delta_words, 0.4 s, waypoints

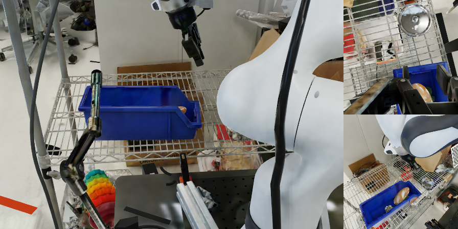R 81 473 1053, 38 92 -5, -13 0 -99, 40. Camera 713, 0 53 85, 100 0 0

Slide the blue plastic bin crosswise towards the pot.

R right 6 up 11 near 10 cw 1 tipright 1 open 1
